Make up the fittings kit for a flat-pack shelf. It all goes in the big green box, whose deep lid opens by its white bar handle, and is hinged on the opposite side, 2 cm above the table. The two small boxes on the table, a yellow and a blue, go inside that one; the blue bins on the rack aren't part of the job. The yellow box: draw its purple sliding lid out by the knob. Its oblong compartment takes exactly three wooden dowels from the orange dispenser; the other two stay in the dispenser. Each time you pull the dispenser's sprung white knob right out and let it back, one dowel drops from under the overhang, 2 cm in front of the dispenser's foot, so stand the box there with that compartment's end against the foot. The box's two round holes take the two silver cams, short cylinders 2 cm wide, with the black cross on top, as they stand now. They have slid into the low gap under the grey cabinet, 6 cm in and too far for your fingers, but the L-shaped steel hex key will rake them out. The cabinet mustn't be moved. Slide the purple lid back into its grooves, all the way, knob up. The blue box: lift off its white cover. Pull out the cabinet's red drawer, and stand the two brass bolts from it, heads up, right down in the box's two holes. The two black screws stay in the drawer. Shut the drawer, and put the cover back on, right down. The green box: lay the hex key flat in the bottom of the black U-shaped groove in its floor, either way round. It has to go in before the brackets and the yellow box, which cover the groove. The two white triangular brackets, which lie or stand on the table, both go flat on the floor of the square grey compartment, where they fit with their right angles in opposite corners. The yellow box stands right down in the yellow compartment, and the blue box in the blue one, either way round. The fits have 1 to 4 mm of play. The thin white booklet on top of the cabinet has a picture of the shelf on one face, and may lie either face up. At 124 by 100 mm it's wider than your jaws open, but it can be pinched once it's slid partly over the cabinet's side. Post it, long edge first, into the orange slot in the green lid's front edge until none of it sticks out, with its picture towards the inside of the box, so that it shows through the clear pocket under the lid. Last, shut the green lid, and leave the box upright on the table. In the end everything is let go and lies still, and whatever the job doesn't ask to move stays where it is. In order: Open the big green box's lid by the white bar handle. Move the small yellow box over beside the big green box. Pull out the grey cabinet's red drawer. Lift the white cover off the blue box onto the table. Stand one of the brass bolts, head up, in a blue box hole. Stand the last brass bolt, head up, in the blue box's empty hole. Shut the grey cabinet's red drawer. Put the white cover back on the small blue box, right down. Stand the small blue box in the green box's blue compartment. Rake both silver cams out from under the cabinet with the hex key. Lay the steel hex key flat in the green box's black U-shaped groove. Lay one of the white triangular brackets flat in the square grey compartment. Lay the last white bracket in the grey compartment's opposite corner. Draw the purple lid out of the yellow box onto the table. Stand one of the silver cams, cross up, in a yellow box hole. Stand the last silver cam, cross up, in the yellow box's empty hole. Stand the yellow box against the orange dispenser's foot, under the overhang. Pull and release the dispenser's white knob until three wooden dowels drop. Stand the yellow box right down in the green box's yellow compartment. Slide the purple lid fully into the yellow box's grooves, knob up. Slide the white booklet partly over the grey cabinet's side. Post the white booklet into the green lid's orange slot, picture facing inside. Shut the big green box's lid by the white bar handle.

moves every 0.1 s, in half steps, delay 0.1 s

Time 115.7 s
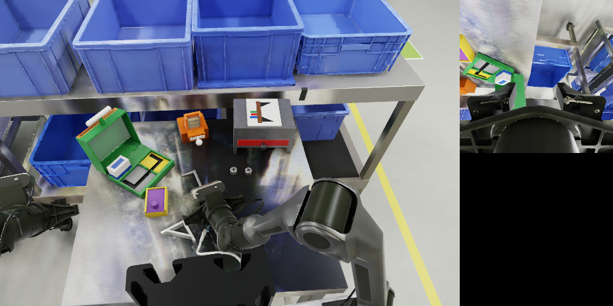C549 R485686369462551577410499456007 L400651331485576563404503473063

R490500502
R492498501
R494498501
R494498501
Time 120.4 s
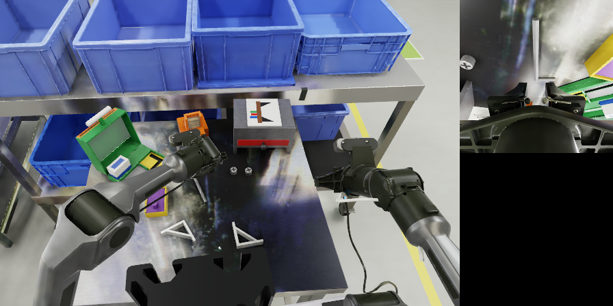C549 R568651359492576564400498490020 L473677379482587547409504459028

L497558508
L497550508
L497532506500500500488
L497518504500500500488
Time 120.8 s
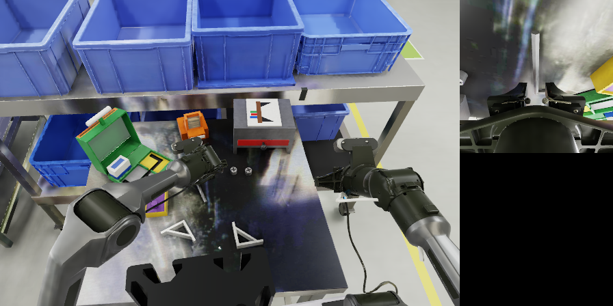C549 R568651359492576564400498490020 L473685379482587546409503459025

L497512504500498498493
L498510502
L498510502
L498510502
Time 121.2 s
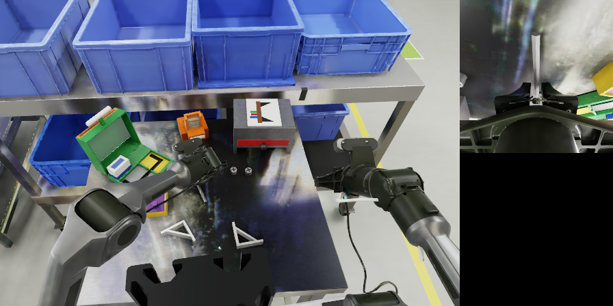C549 R568651359492576564400498490020 L473685380482587547409503459016

L498508502500498500484
L498506502500498500484
L498504500500500500493
L498504500500500500493
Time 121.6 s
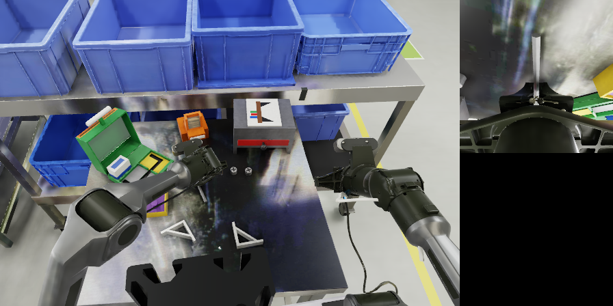C549 R568651359492576564400498490020 L473686380482587547409503458008

L498504500500500500493
L498504500
L498504500
L498504500
L498504500
L498504500
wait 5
L498484500
L496466499498502500493
L485440508494512499493
L478412515492522497493
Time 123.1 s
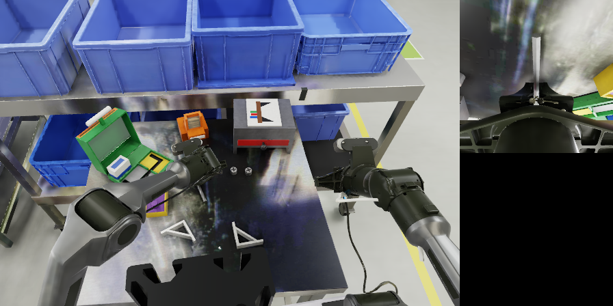C549 R568651359492576564400498490020 L473686380482587547409503459008

L467410519487542492493
L462416523486560488493
L456432524490576486493
L459440528499586482493
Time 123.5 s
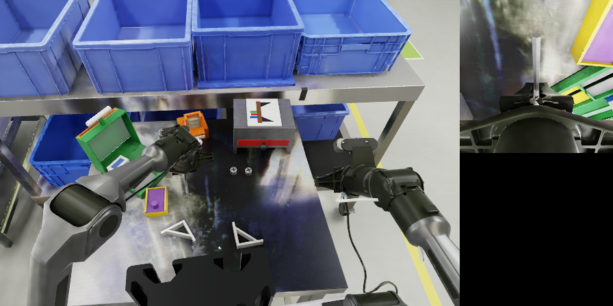C549 R568651359492576564400498490020 L463678382493592538402501479008

L461440535513586480493
L462438539525582479493
L458448538533572485493
L454456538538562489493
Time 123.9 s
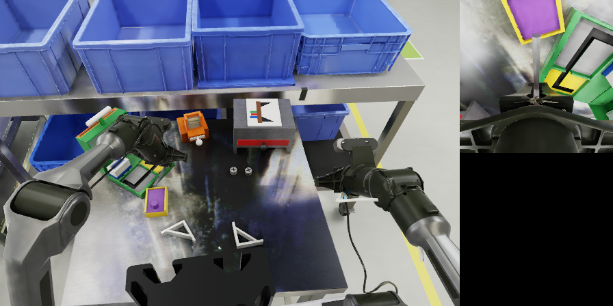C549 R568651359492576564400498490020 L449675387516593533403508524008

L459482530533546495493
L464502525529532498493
L485504522523518497493
L503500523519508495493
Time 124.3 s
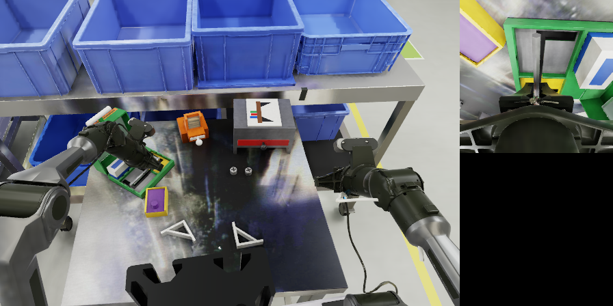C549 R568651359492576564400498490020 L437679389524590536413504549008

L517486525515502492493
L519480523512498490493
L519478521512498490493
L521472523512496490493
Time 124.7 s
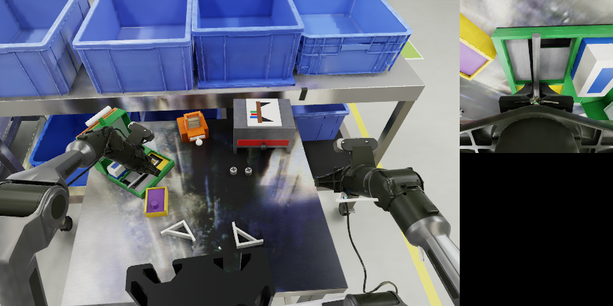C549 R568651359492576564400498490020 L436681390525590537415502553008

L519472523512496490493
L519474521510496489493
L519474519509496491493
L514478514507498493493
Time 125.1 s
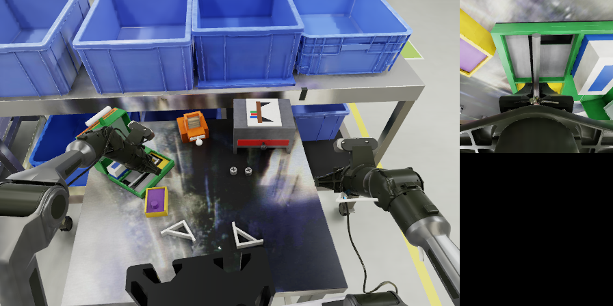C549 R568651359492576564400498490020 L437681390526589538415503552008

L508482511507498495493
L505486509
L503488505
L502492502
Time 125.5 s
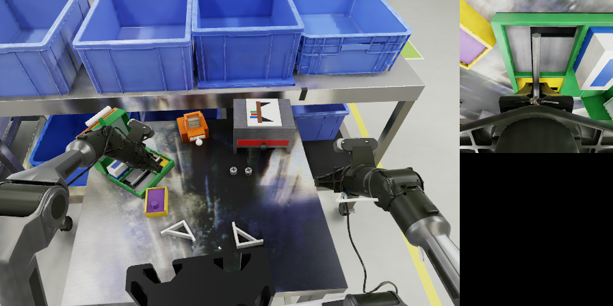C549 R568651359492576564400498490020 L438680392528587541414504551008

L502492502
L502494500
hold
hold
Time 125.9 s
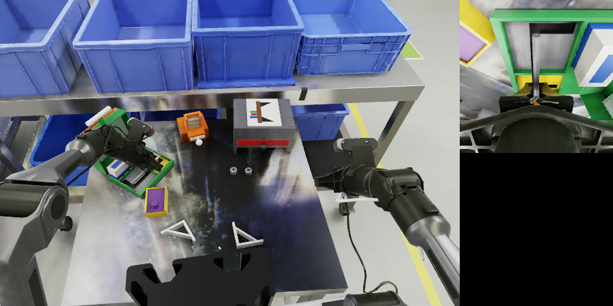C549 R568651359492576564400498490020 L438679393528587542414503551008

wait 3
L503504496
L505506493
L505506493
L503508494
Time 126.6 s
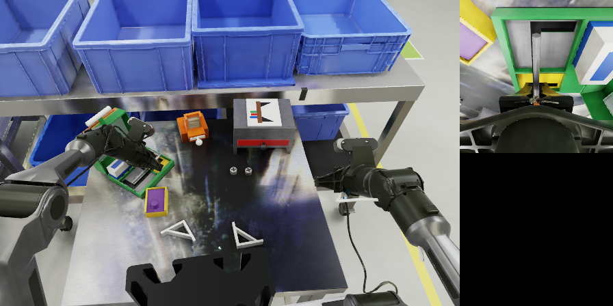C549 R568651359492576564400498490020 L439678392528586542414503551008

L501508496
L499506496
L499506496
L499508496
L500506498
hold
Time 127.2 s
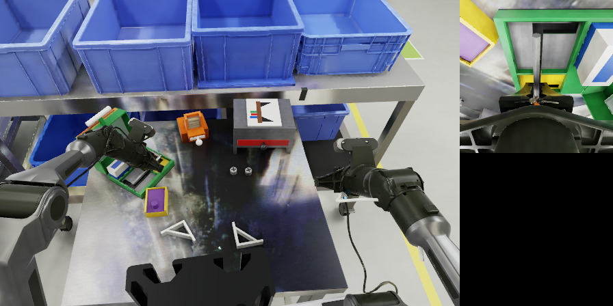C549 R568651359492576564400498490020 L439679392528586542414503551008

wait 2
L498502500
L496502499
L496508499
L496512499
L496518499
L496520501
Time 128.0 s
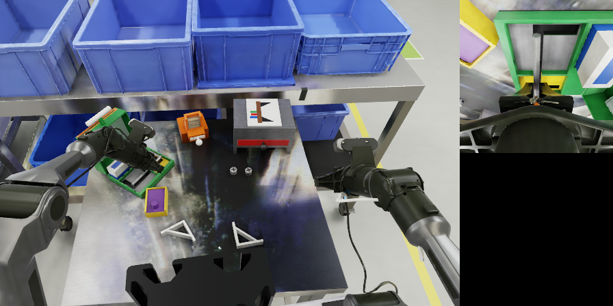C549 R568651359492576564400498490020 L439679392528586542414503551008

L496522501
L496522501
L496518499
L496514499
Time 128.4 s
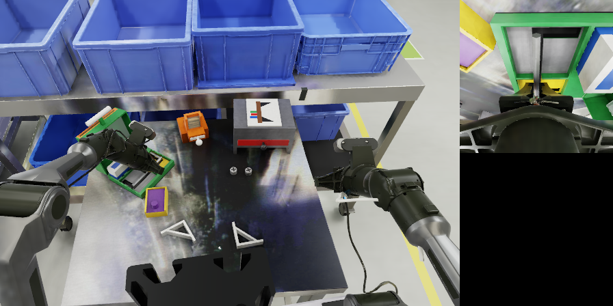C549 R568651359492576564400498490020 L439681392528586542414503551008

L496510499
L496508499
L496508499
L496508499
L496506499
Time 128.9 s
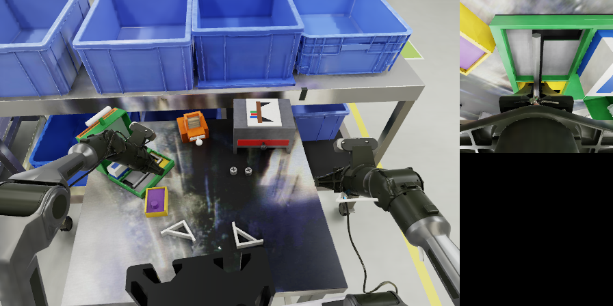C549 R568651359492576564400498490020 L439682392528586542414503551008

L498504500
hold
hold
L500502500500500500514
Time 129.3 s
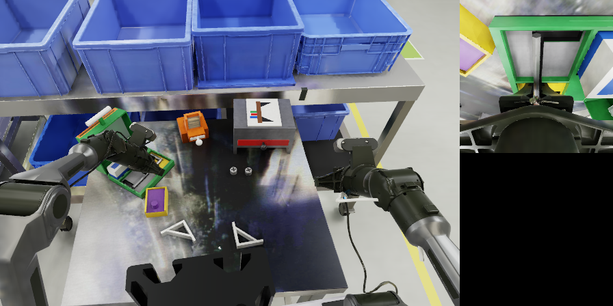C549 R568651359492576564400498490020 L439683392528586542414503551008

L500502500500500500511
L500500500500500500508
hold
hold
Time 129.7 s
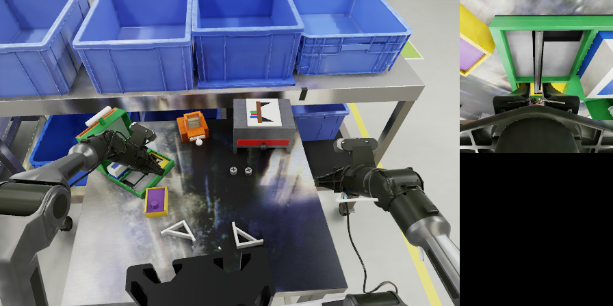C549 R568651359492576564400498490020 L439683392528586542414503551018

hold
L504484499500502500500
L509468497500504500500
L536456489500518502500
L559446482501530504500
L601452462501550508500
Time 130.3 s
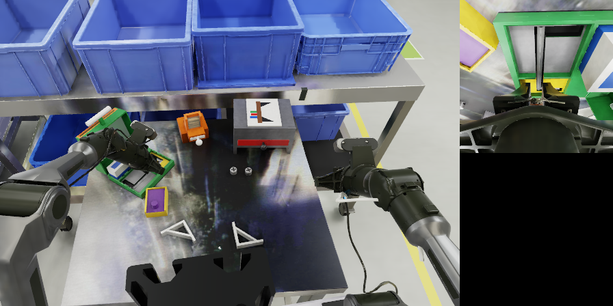C549 R568651359492576564400498490020 L441680392530586540416504554018

L632462445501566510500
L649476421498580514500
L654486405498586516500
L647492392496590516500
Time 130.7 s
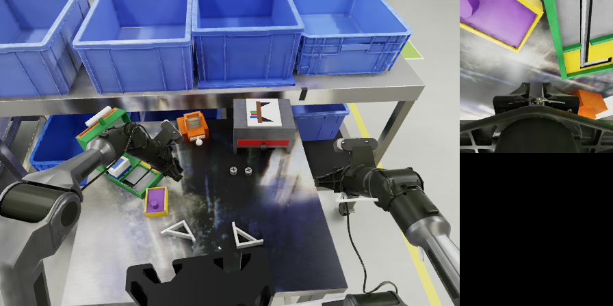C549 R568651359492576564400498490020 L461676385538588528440501580018

L641496383496590516500
L628500373496590514500
L619506366494590513500
L601512361494588513500
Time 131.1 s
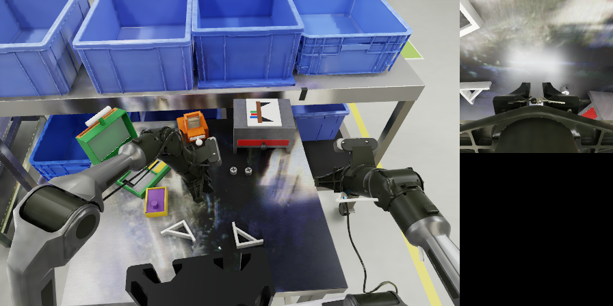C549 R568651359492576564400498490020 L486674370541591508485498599018

L589514362492586513500
L569518375494576511510
L555520387494568511510
L538522407494554511529
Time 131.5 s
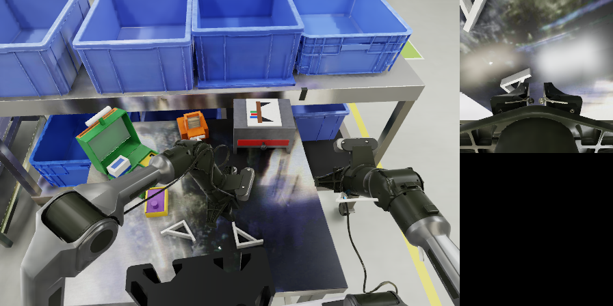C549 R568651359492576564400498490020 L503676353537593491529498596025

L526524419494546511524
L515520438495532509518
L507516453495524507507
L499512465493516507500
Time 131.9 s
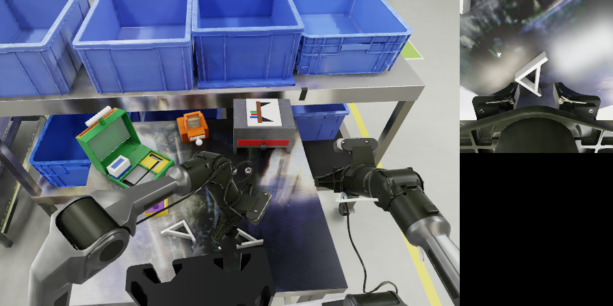C549 R568651359492576564400498490020 L510679344531594484549498587055

L492510473493510507500
L489508476491506507500
L489506478491506507500
L489506478491506507500
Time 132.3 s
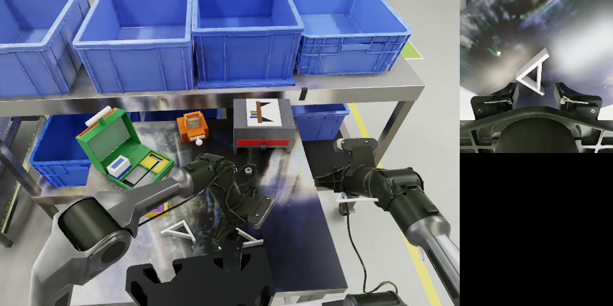C549 R568651359492576564400498490020 L511679343531594484552498585056

L491506478491506507500
L492504483493504505500
L496502487
L499500494
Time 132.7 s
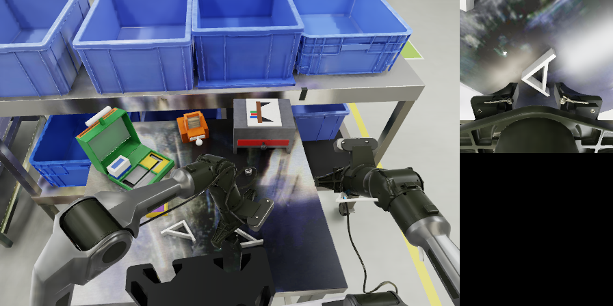C549 R568651359492576564400498490020 L510680341528594480554502584056

hold
hold
hold
hold
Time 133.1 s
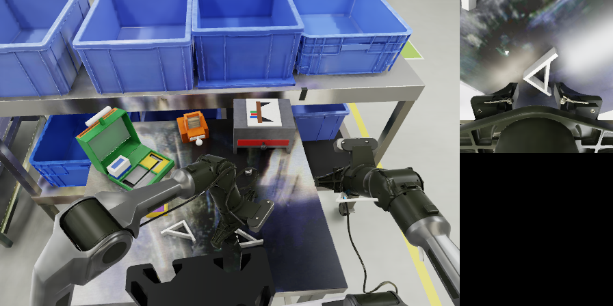C549 R568651359492576564400498490020 L510680340528594479554502584056

L498512500
L498524500
L498530500
L502530502500500502500
L504520503500500500493
L504512503500498500493
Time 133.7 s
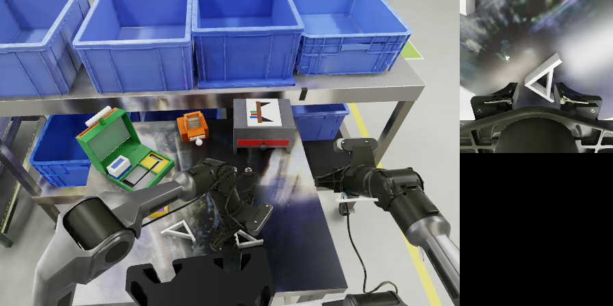C549 R568651359492576564400498490020 L509684339526594478555504583055

L504504503
L503502505
L503502505
L503502505
L503502505502500498460
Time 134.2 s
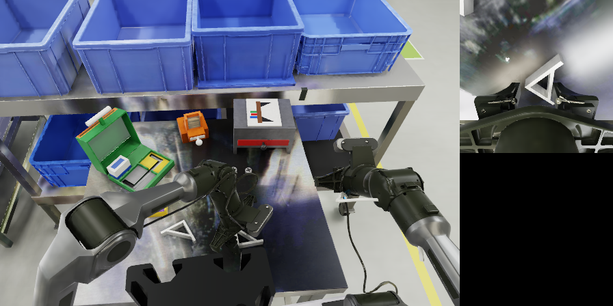C549 R568651359492576564400498490020 L509684339526594478555504583050

L502502502502500498460
L502500500500500498460
L500500500500500500460
L500500498500500500460
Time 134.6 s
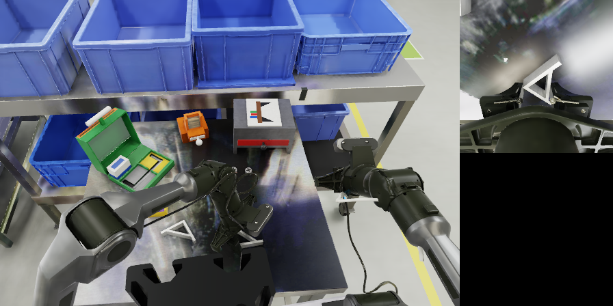C549 R568651359492576564400498490020 L509684340526594479555504584041

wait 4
L497484504500496500490
L495468507500494500490
L484464524501480504490
L474460541501464506490
L454462566502444510490
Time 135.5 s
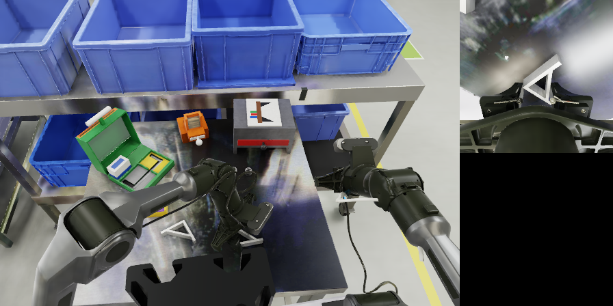C549 R568651359492576564400498490020 L509683340526594479553504585041

L439466584502430512490
L427468594504418513490
L423468600506412511490
L420464601509410509490
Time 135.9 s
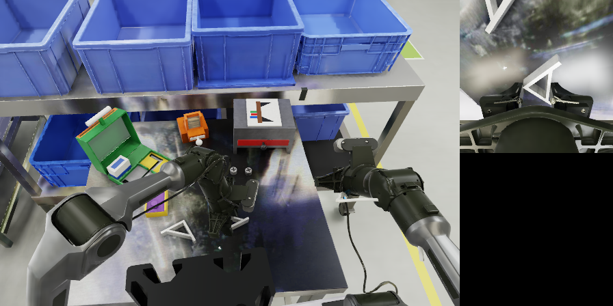C549 R568651359492576564400498490020 L498680350524596489516507599041

L416464601509408507490
L414464601511408506490
L410464600514408504490
L407466597516408500490
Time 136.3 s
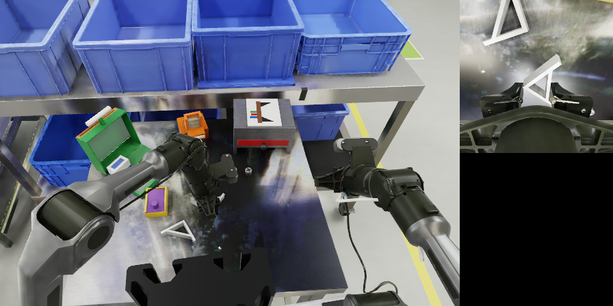C549 R568651359492576564400498490020 L483677361520598501467506594041

L403466595518408501490
L397468592520410499490
L392474585520410499490
L387478580520410499490
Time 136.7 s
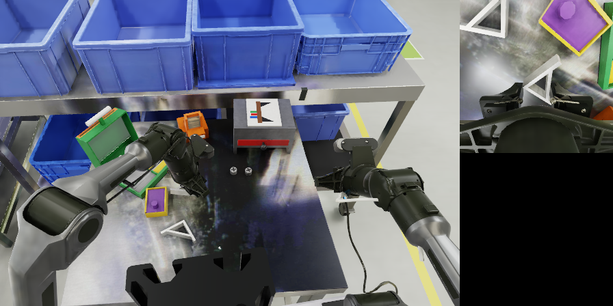C549 R568651359492576564400498490020 L468674370514598515425501567041

L384480576520410499490
L385480570523414497490
L388478562523416495490
L399478552521426495490
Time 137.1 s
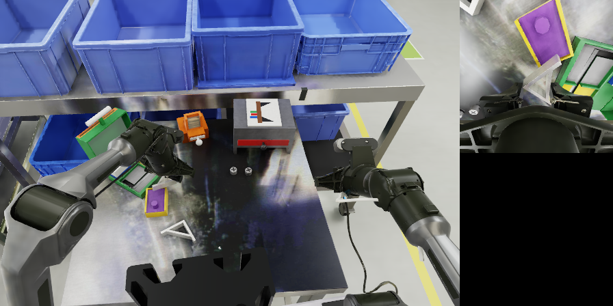C549 R568651359492576564400498490020 L455675375506597523404499529041

L409478543519434495490
L424482537517446496490
L434488533516454498490
L451496527514470500490
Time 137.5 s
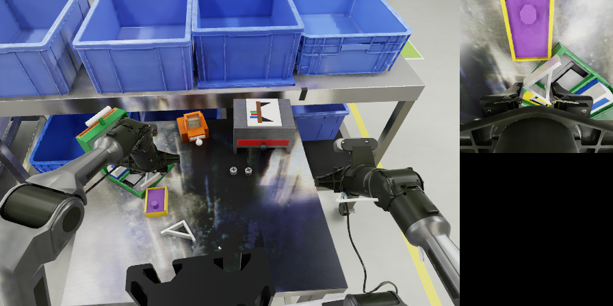C549 R568651359492576564400498490020 L443675378499596528401503486041

L464504525514482502490
L472500522512492504490
L476494523511496506490
L478488523511498508490
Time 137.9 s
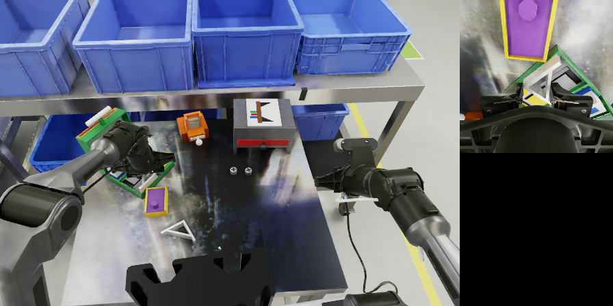C549 R568651359492576564400498490020 L441678378498596530403505476041

L478488523511500508490
L478488523511500508490
L481488521511502508490
L483490518507500505490
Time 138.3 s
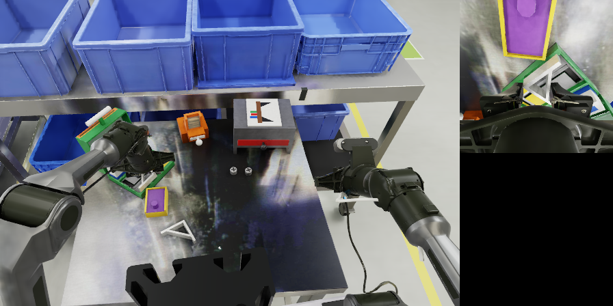C549 R568651359492576564400498490020 L440677379497595531403505475041

L488492512506500503490
L495494507
L499494506
L502496502
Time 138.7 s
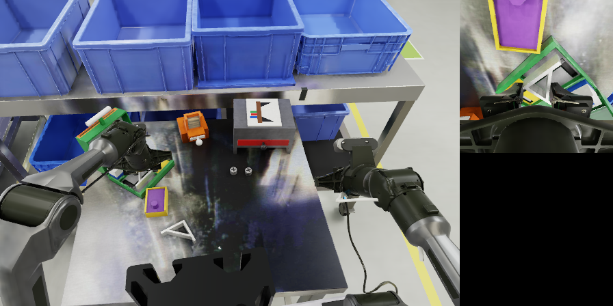C549 R568651359492576564400498490020 L438677380495594534403503476041

L502496502
L502496502
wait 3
L500506500
L500514500
L500514498
L499520496
L499526494
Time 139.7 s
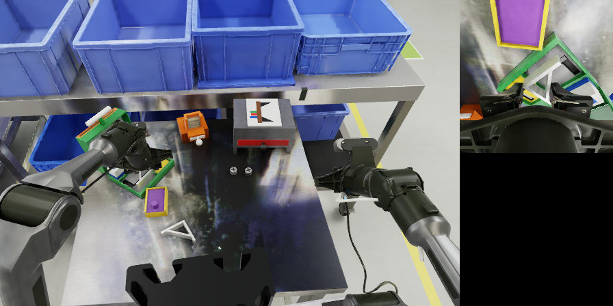C549 R568651359492576564400498490020 L438677381495593535403505476041

L499526494
L505522495
L511518496
L511516496
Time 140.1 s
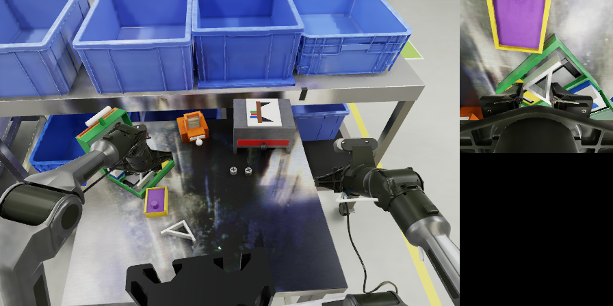C549 R568651359492576564400498490020 L438679381495593535403504475041

L509514495
L509510497
L507508497
L507506497
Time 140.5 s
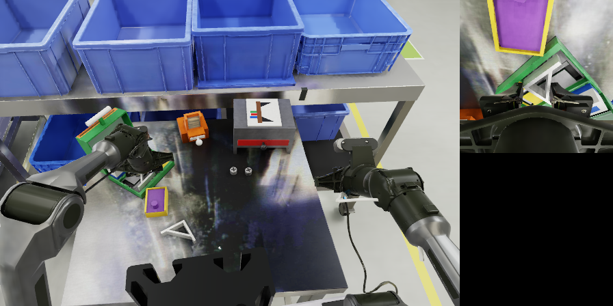C549 R568651359492576564400498490020 L439680381495594535403504474041

L507506497
L507506497
L505506497
L502504498
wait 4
L500502498498500500514
L500502498498500500507
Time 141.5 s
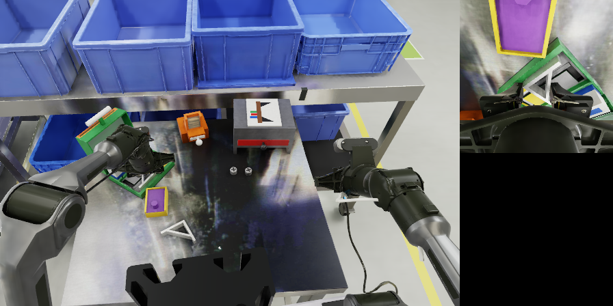C549 R568651359492576564400498490020 L439680381495594534403504475041

L500500498498500500505
hold
hold
hold
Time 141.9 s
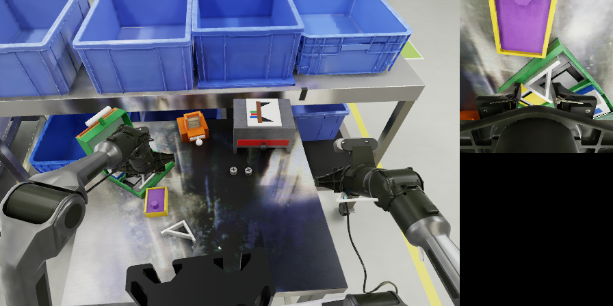C549 R568651359492576564400498490020 L439680381495594534403504475048

hold
L505484497500502500500
L509468493500506500500
L530466478498522500500
L548468465496536497500
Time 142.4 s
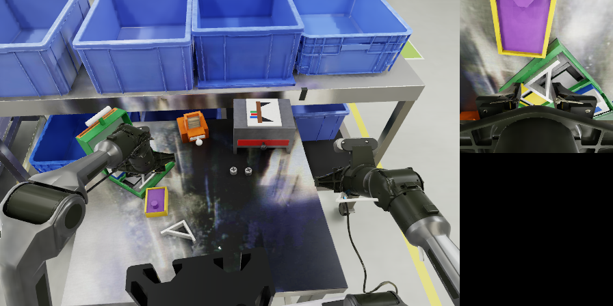C549 R568651359492576564400498490020 L440680381495594533403503476048

L573476442496558497500
L591490420494572497500
L599498405496582497500
L603498402499586496500
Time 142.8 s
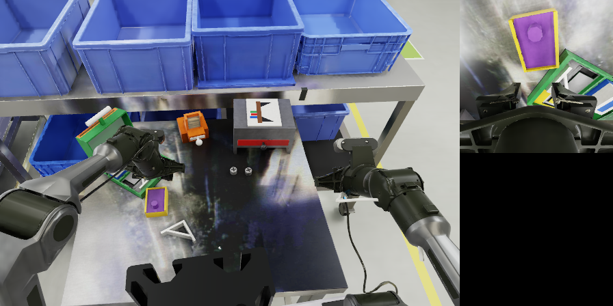C549 R568651359492576564400498490020 L450675372506595530400504509048

L596504397503586494500
L589510394505586493500
L571518401507576495511
L558522410507568497511
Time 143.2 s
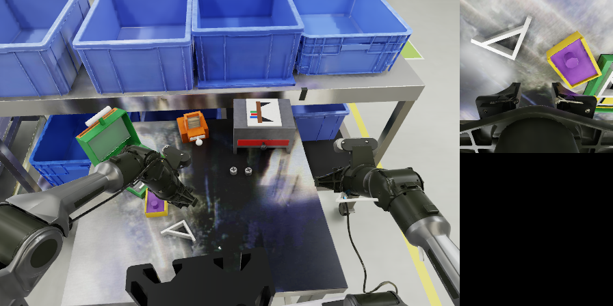C549 R568651359492576564400498490020 L464675357521595522417506556050

L541526425507554497526
L530528436506546499520
L519526452504532499515
L513522466502520498506
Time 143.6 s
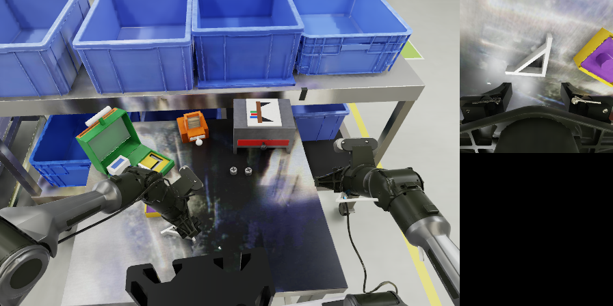C549 R568651359492576564400498490020 L469678347528594517440503580078

L509516481501508496500
L508512489
L505510495
L505510495
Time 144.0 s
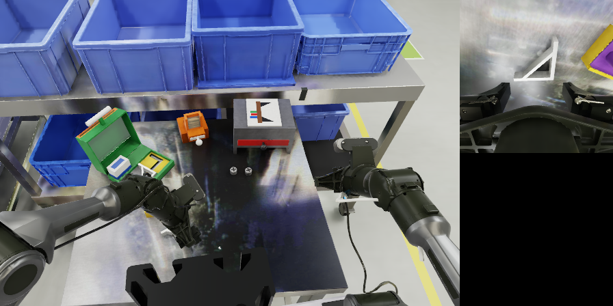C549 R568651359492576564400498490020 L470679344529594517447501585082

L505510495
L505510495496496497500
L503508496
L502506498
